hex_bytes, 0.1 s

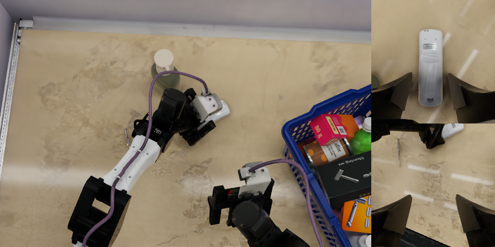R 101 1095 113, -31 63 71, 95 25 19, 86. L 38 1268 343, 66 65 38, 51 -1 -86, 70. Camera 1287, 0 97 25, 100 0 0

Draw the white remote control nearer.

80080080080080080000081F7FB7FE80881B80F3C0
